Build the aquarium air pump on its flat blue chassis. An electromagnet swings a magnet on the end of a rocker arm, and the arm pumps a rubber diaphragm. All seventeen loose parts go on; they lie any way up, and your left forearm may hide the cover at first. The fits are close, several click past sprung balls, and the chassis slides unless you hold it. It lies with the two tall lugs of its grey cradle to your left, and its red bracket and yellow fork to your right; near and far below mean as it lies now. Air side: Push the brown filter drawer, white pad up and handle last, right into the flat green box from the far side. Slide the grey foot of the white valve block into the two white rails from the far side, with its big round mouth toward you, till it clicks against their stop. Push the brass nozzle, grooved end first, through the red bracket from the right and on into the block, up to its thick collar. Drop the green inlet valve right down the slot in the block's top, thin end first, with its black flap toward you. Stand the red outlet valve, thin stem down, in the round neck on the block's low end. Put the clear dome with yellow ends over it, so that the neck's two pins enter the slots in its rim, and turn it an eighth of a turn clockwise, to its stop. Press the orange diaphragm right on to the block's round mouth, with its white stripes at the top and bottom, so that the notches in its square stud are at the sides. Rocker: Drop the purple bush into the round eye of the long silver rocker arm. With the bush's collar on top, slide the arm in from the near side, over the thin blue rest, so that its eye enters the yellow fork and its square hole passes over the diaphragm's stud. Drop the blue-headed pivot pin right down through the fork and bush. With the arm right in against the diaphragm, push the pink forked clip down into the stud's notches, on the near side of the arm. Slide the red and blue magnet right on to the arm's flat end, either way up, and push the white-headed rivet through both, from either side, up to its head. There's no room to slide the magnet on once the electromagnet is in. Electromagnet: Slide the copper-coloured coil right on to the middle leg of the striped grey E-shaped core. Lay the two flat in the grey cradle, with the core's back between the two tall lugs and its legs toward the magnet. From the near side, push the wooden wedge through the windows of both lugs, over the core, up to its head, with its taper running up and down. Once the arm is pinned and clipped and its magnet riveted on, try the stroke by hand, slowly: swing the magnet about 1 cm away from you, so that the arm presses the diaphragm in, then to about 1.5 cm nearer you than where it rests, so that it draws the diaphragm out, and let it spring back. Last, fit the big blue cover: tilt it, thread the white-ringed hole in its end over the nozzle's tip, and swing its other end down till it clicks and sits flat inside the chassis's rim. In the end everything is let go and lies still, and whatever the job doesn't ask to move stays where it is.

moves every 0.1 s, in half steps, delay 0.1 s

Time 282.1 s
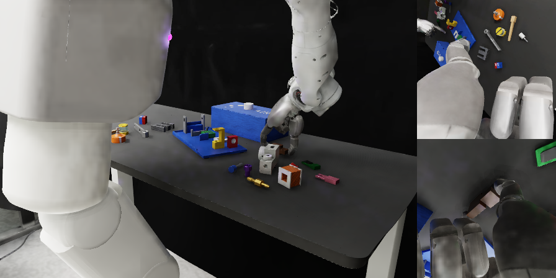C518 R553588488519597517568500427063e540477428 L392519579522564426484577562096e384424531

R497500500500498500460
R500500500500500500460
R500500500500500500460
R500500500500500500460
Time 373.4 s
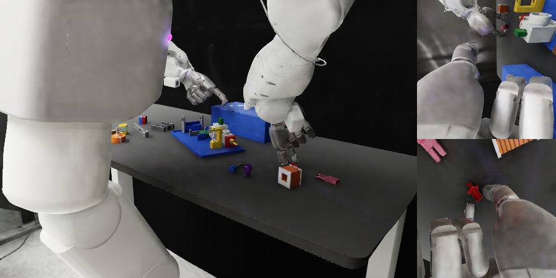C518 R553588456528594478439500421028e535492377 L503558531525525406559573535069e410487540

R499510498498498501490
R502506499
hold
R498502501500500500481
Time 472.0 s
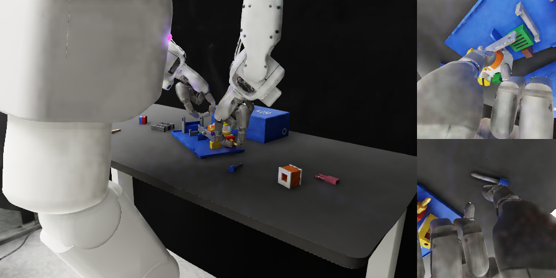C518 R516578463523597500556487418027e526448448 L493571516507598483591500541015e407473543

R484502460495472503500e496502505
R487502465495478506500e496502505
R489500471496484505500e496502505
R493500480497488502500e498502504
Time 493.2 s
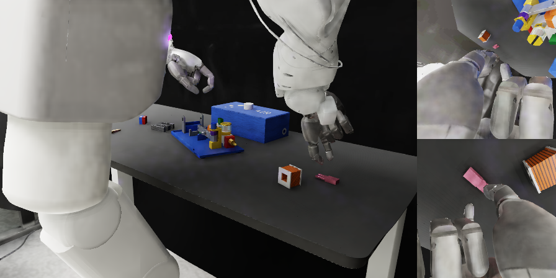C518 R569579441522594475426500433030e528489364 L493548499530578445588500548015e392473545

hold
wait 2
R503512498
R505522494
R504526495
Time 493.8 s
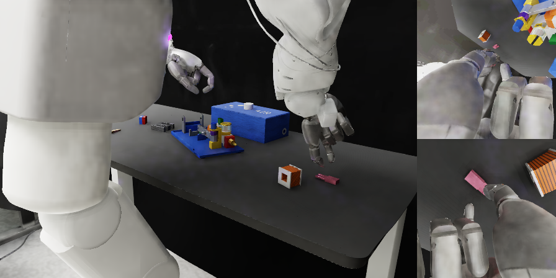C518 R570581440523594474425500434030e528490364 L493548499530578445588500548015e392473545

R502518496
R500518497
R502524496
R502516499
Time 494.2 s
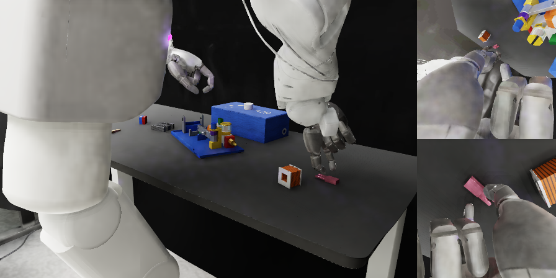C518 R570586439523594474425500434030e528492365 L493548499530578445588500548015e392473545

R500512500
R502516499
R502514499500500503494
R500510500500500503494
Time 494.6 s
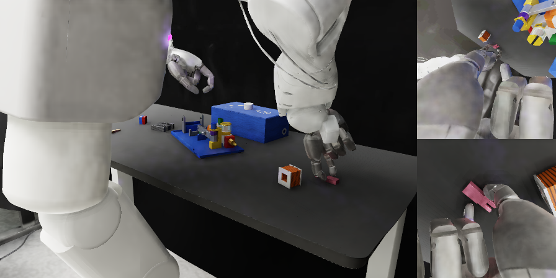C518 R571589439522594474425500434030e527494366 L493548499530578445588500548015e392473545

R500504500500500500495
R500502500
R500504500e506494505
R500506500e507494507
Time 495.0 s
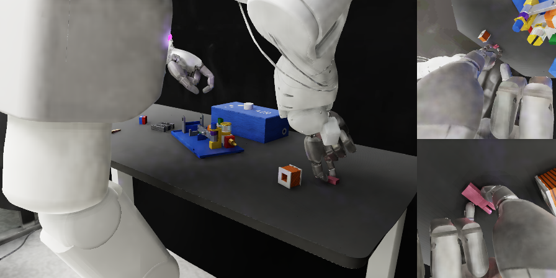C518 R571590439522594474425499433024e527495367 L493548499530578445588500548015e392473545

hold
hold
R499504498500500500478
R499506498500500500477
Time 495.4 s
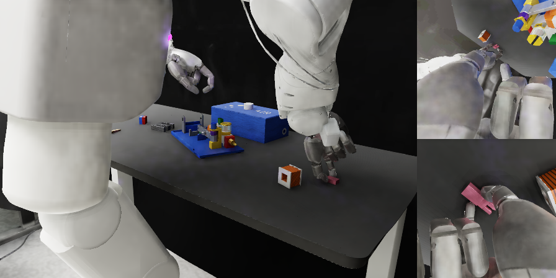C518 R571590439522594474425500433019e528494367 L493548499530578445588500548015e392473545

R497504500500500500487
R496504498498500501487
R496504498500500503487
R496504498
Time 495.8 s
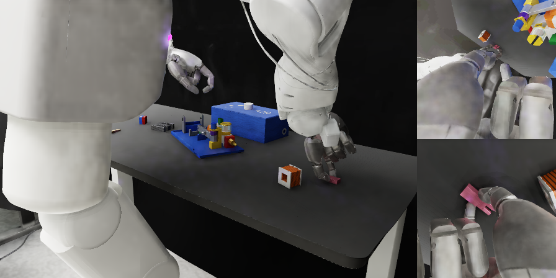C518 R571590439523594475425500433016e528494367 L493548499530578445588500548015e392473545

R496492498
R496482498
R502474499
R502472499
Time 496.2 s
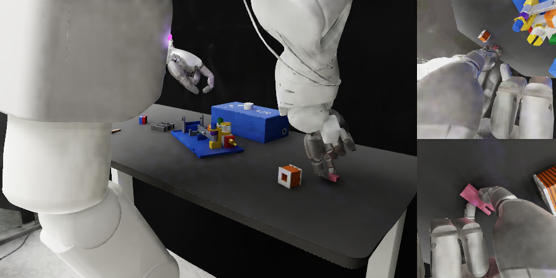C518 R571588439522594475426499433016e528493366 L493548499530578445588500548015e392473545

R502472499
R502482499
R502482499
R500476500
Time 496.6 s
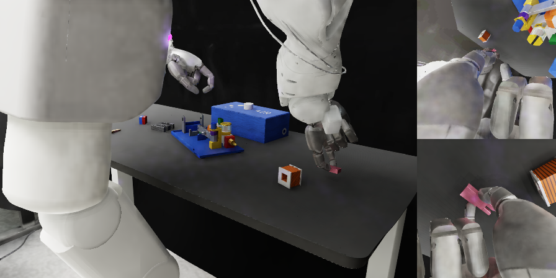C518 R571583438522594474426499433016e529489365 L493548499530578445588500548015e392473545

R502486499
R502496499
hold
hold
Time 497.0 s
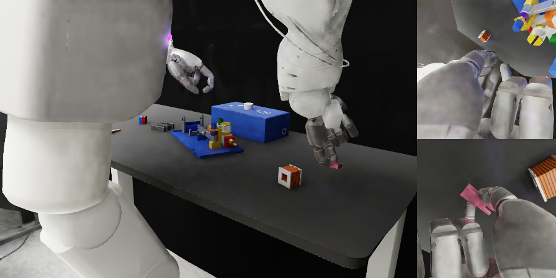C518 R571581438522594474425499433016e529487364 L493548499530578445588500548015e392473545

L501500504500498503500e500498500
L502504516495494511500e500496500
L502508530491486521500e503494500
L502506538485482528500e503492500
L500502539480480531500e503490500
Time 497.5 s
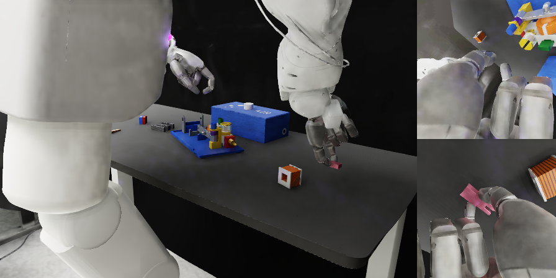C518 R571580438522594474425499433016e529487364 L494549504525578443583514554015e392472545

L500494534476480532500e503490500
L500484527473482531500e503490500
L498476518469484529500e503490500
L498470511470488523500e503490500
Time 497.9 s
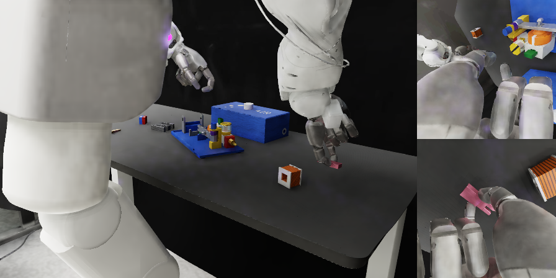C518 R571580438522594474425499433016e529487364 L493547510515570430567544559015e393470545

L499470506474492518500e503490500
L501472502479494512500e503492500
L501482502489496508500e500496500
L500494500e500500500
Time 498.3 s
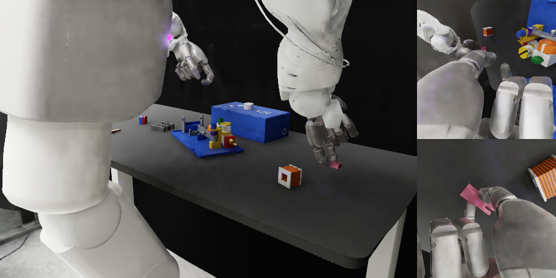C518 R571580438522594474425499433016e529487364 L493541512512558419557562553015e393468545

hold
hold
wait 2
L500504503494500502500e502504499
L497512510481496508500e504514499
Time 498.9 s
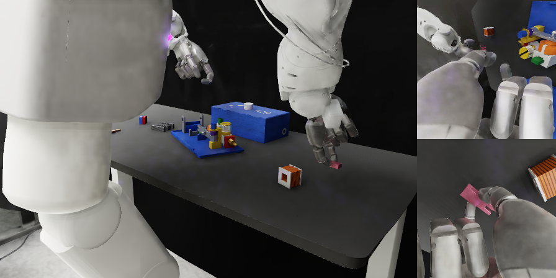C518 R571580438522594474425499433016e529487364 L493541512512556418556565552015e394470545

L493518515466490514500e509524499
L495518521453486513500e512530496
L500512527446484511500e515536494
L501506533444484507500e515540494
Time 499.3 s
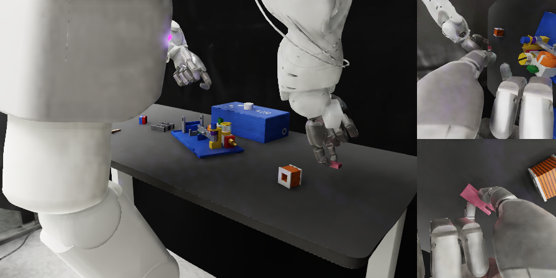C518 R571580438522594474425499433016e529487364 L493543516515532406545582535015e395474545

L504498537450482501500e513536494
L503494532462484498500e508528494
L502496520479492498500e505518497
L500498507492498499500e503508498
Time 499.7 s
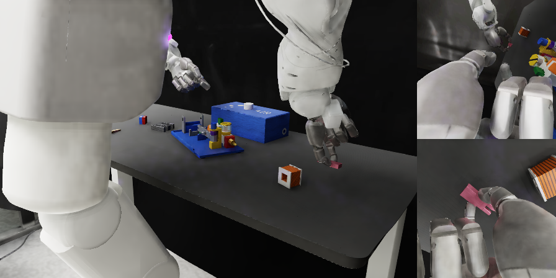C518 R571580438522594474425499433015e529487364 L493543524526500404542590511015e398480544

hold
hold
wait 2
R492500510e501504502
R472496537505496507490e504508509
